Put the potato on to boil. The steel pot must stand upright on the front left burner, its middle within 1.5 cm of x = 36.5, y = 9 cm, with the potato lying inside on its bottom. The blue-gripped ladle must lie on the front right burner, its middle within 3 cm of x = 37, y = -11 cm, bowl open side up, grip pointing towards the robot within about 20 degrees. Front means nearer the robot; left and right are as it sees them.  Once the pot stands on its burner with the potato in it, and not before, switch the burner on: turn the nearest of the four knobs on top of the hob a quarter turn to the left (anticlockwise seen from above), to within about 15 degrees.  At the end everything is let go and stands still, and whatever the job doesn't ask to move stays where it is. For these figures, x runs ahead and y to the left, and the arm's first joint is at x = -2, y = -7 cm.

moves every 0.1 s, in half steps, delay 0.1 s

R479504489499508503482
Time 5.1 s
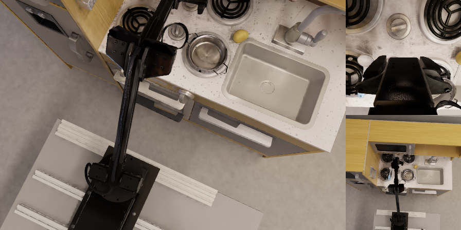C581 R510692351510599505404508526053

R451506475498514505482
R435508468498516505489
R426500472500514506500
R420500474501514508500
R420500474498514507500
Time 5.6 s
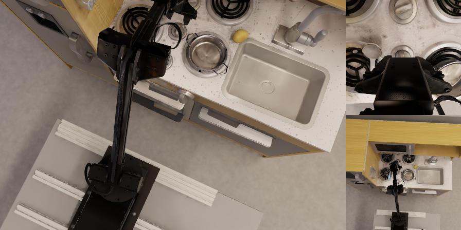C581 R500695343506600502409505542039

R445498484499506504500
R448500485499504504500
R449500482499510504500
R448502480498510505500
R460500489
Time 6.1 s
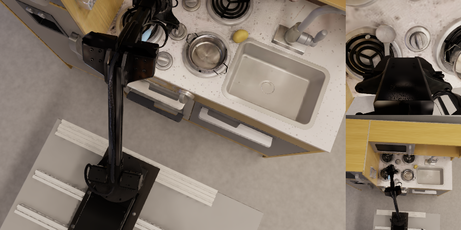C581 R491696340503600501413502549039

R467500491501502502500
R466500489501506502500
R467500486
R469500490499502503500
R471500489499504503500
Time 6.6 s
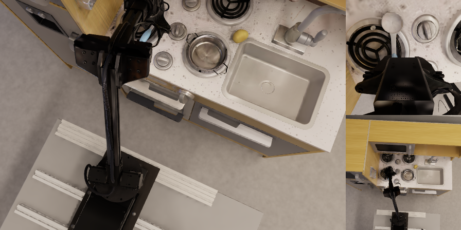C581 R487697338502600501415501553039

R471500491
R471500491499504503500
R474500492
R481498494
R485498495
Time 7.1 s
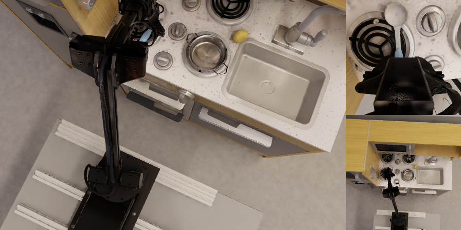C581 R484697337501600501416500554039

R486498497
R486498497
R486498497
R490498497
R495498498
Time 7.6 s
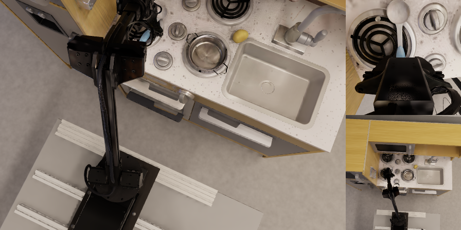C581 R483697336501600501416500554039

hold
hold
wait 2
R502520499
R504538499
R503542497
